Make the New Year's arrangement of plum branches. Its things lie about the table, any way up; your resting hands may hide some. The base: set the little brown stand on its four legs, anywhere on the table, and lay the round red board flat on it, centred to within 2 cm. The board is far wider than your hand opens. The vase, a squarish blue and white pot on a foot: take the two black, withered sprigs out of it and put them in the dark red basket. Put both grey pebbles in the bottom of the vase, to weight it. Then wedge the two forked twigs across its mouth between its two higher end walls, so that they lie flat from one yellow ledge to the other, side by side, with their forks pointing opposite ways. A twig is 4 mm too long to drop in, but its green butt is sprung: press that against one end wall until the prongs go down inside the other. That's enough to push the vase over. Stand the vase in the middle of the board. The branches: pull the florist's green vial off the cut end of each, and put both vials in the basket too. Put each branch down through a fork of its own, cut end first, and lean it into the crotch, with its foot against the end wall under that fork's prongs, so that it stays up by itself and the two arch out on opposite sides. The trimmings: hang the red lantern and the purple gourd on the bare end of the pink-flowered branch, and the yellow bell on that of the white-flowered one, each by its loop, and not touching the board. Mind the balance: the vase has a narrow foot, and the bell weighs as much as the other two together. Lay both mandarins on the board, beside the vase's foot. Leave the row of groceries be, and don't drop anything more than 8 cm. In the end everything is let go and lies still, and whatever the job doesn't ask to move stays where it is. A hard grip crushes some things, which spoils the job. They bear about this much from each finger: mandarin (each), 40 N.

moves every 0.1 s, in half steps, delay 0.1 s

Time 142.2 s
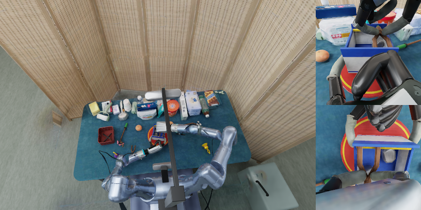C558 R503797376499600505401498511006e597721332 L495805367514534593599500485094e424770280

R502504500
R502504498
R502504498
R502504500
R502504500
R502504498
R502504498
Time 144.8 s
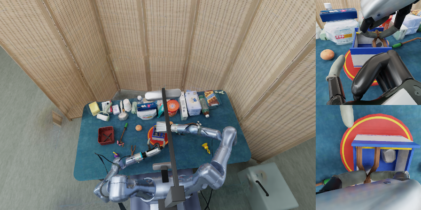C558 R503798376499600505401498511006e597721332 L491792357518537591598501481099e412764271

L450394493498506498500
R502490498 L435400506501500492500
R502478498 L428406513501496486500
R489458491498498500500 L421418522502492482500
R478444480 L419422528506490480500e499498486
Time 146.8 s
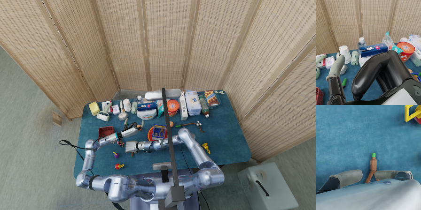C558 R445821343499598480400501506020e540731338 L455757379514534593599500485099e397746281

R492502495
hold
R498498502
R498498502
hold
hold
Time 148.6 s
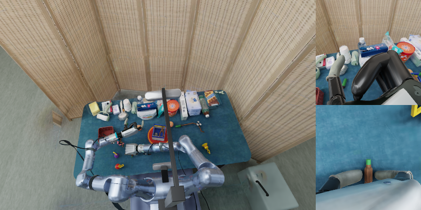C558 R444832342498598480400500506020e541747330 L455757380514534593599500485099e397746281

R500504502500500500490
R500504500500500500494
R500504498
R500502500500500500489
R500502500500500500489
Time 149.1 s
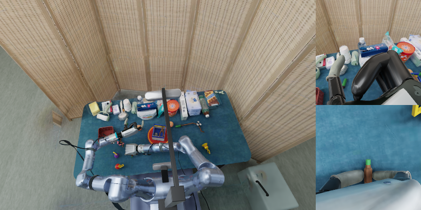C558 R444833342498598480400499506012e541748329 L455757380514534593599500485099e397746281

R500500502500500500492
R500500500500502500492
R500500500500500500492
R500492502
R500482500
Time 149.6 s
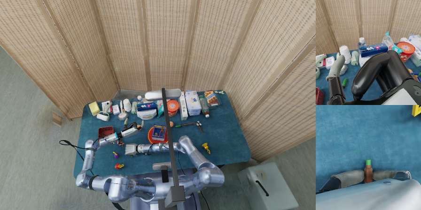C558 R444832342498598480400500506012e541746331 L455757380514534593599500485099e397746281

R500464502
R500450502
R499458506
R499472506
R500486502
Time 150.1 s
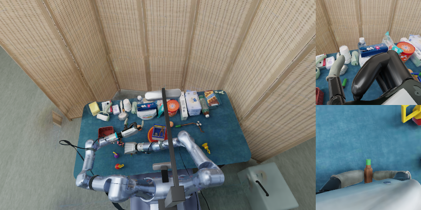C558 R444823342498598480400500506012e540737336 L455757380514534593599500485099e397746281

R500494502
hold
hold
R510488505
R519476510500502504492
R544448526499502508492
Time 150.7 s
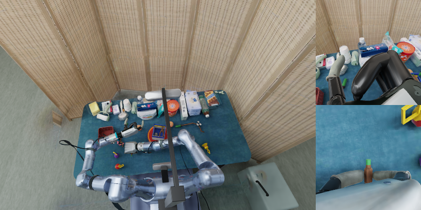C558 R446821343497598480400499506012e544733338 L455757380514534593599500485099e397745281

R562426538499502508492
R571418551497502508492 L508484499498504502500
R575420550495502508492 L517468496496506502500
R583426555497502506492 L536438483498510498500
R587428557500504504492 L551422475498514496500
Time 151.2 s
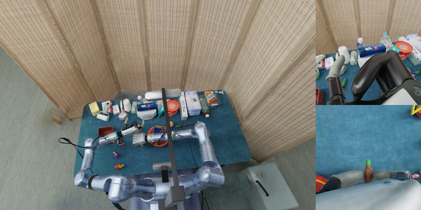C558 R464801354491597477401492507012e566723342 L459751378517536592598499482099e396744281

R591440559506506499492 L567448454501514490500e505512488
R590448561513506495492 L574482441502512484500e521546472
R588468565521506490492 L575528433500510484500
R586484569527510487492 L573560433497506486500
R561496550521508488492 L568586441493504491500
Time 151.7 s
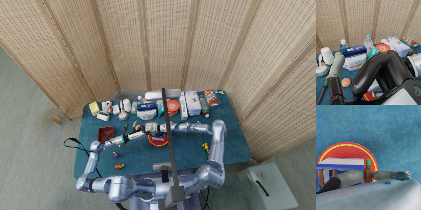C558 R487790370495600491401496512012e583713340 L476750364529534590596490473099e399750276

R539502536515506491492 L561592452490504495500
R517504516509504495492 L554602467490500501500
R504500504 L551612477487496507500e547544475
L543618492487490511500e546542481
L536616504487488511500
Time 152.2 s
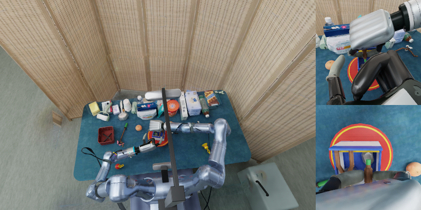C558 R492791375500600499401500515012e585708339 L489778357526542587596492475099e409761269

L529612511489486511500
L523604514491486513500
L517576512491488509500
L511548509495492506500
L506522505
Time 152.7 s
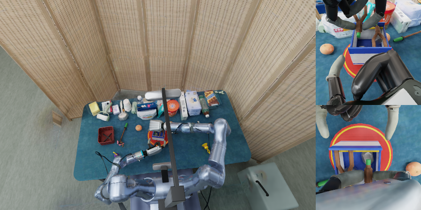C558 R491791375500600498401500515012e584708339 L494800360512549586599501485099e417767268

L502508500e495498506
Le493496505
hold
hold
hold
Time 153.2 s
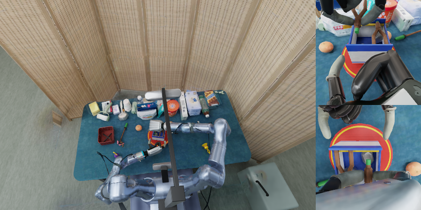C558 R491791375500600498401500515012e584708339 L494801360512550586599501486099e418768269

L502502504
L503504508
L504508517
L504508520
L502506518e496496524
L503506514500498498500e492494523
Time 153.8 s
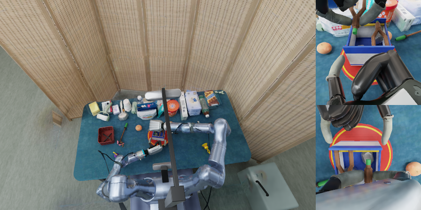C558 R491791375500600498401500515012e584708339 L495802364512549586599500486099e418768272

L501512510
L501514510
L501508512
L503504510
L503502508
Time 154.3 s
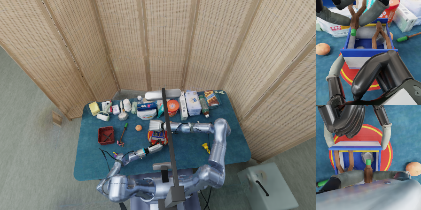C558 R491791375500600498401500515012e584708339 L495805366512550586599501486099e418768276

L501500506e491494513
Le489492509
L498506498498500502460
L498504498498500502460
L500502500500500500460
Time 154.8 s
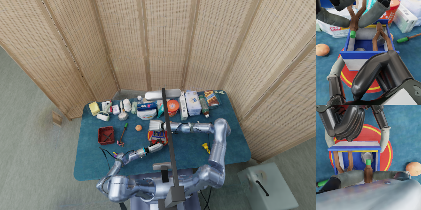C558 R491791375500600498401500515012e584708339 L496804367511550586599500487094e417767278

L500502500500500500460
L500500500498500500460
hold
hold
hold
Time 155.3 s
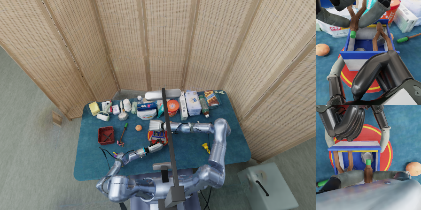C558 R491791375500600498401500515012e585709339 L496804367512550586599500486094e417767278

hold
R500506498500498502492
R500514496
R501524492498498500492
R501528490498496500492
R501526488
R499522488
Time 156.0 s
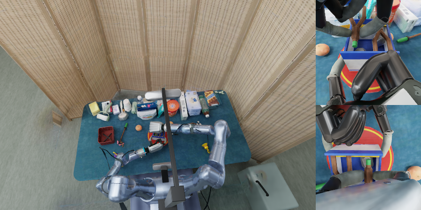C558 R491796373499600498401499512012e586713339 L496804367512550586599501486094e417767278

R499512488
R500508484
R498508480
R498508478
R498506482
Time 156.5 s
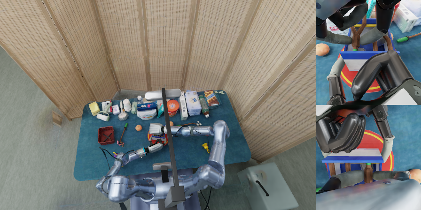C558 R491797371498600499401499513012e586714339 L496805367512550586599501486094e417767278

R499506486
R499506486494498501492
R499506486492498501492
R499506488486498501492
R497506488480498502492
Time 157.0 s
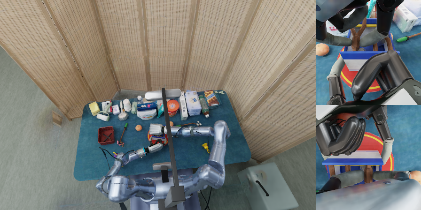C558 R491797370498600495401498513012e586716338 L496805367512550586599501486094e417767278

R499506488478498502492
R499506488480498502492
R499504492486498503492
R499504494490498501492
R498504496494498499492
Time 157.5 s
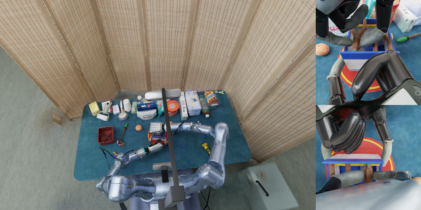C558 R491798371496598483401498514012e587720338 L496805367512550586599501486094e417767278

R498504496
R498504496
R498502496
R498502496
R499502494
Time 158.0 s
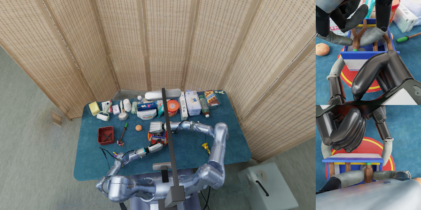C558 R491798371496598481401499513012e586721338 L496805367512550586599500486094e417767278

R499502494
R498502496
R498502496
R498502496
R500502496
R500502496
R500502496
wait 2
R500500498498500500520
R500500498498500500520
R500500500500500500511
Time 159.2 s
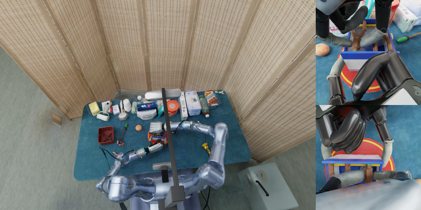C558 R491798370497598480401499512020e586721338 L496805367512550586599501486094e417767278

R499498508
R501498506
R502498504
R502492504
R502484504
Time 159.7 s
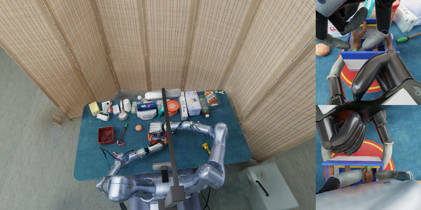C558 R491798370497598480401499512021e586721338 L496805367512550586599501486094e417767278

R499476508
R499470510500500502500
R500480516500500504500
R504492524
R504500522500502504484
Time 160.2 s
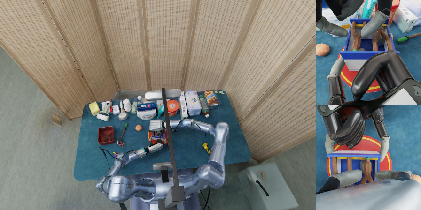C558 R492793374495598481401498512021e587720338 L496805367512550586599501486094e417767278

R502500522499500506484
R501502512500500504494
R501506508
R499510508
R501508506
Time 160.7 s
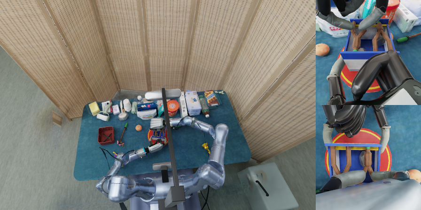C558 R492795378493598481401495512008e586724337 L496805367512550586599501486094e417767278

R500508500
R500512500
R500512500
R500510500
R500510500
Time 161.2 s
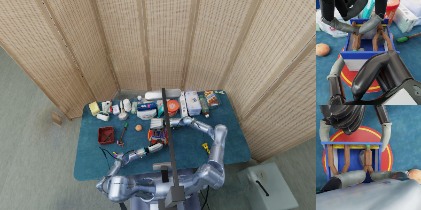C558 R492797378493598481401495512008e586726337 L496805367512550586599501486094e417767278

R502510500
R502508498
R504506498
R504506498
R504506498
R504506498
R504506498
R504506498
R504506498
R504506498
R504498498 L500500500500500500515
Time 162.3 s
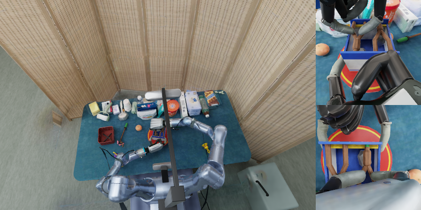C558 R491797378492598481401494513008e586726337 L496805367512550586599500486094e417767278

R504488498 L500500500500500500515
R508472499498500500500 L500502500500500500512
R508458499494500499500 L500500498500500500505
R518466500486500499500
R526480499480498496500 Le491492509
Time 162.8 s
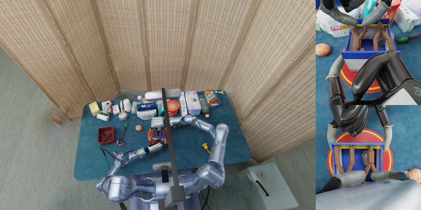C558 R494791377493597476401496513008e586722337 L495805367511550586599501487098e416767278

R526494499482498496540 L501498492e485490505
R517498496486498499540 L499496486
R508502497492500499540 L498488482
R500500498498500500540 L496486480
R496498498500500500540 L498490482
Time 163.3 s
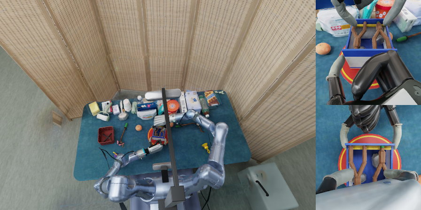C558 R498791377495594466401500513067e585721338 L495803364511550586599501486099e414765276

R498498498500500500535 L497492486
R500498500500500500520 L497492488
R500498502500500500508 L497496492
L499496492
L497494488e486490499
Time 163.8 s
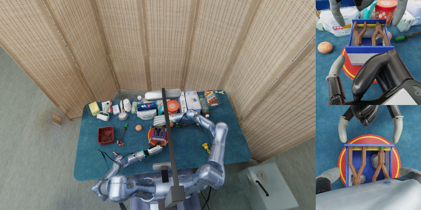C558 R498791377495594466401500513098e585720338 L495801361511550586599501486099e412764274

L497492488e484488496
L499498492
hold
hold
hold
